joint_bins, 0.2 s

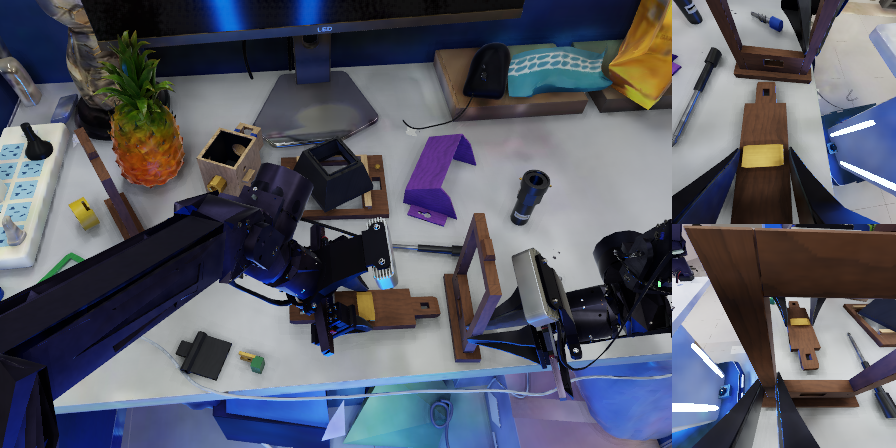R joints -20 108 47 -40 -68 -105, 286 -237 52, 23 89 -39, 97 -25 0, 12. L joints -41 140 112 -39 34 54, 364 -121 31, -13 -66 -74, -98 18 2, 52. Camera 71 -12 607, 59 -15 -80, -25 -97 0

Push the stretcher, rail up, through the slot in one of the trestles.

128 128 128 128 128 128 0 128 133 133 126 131 134 32
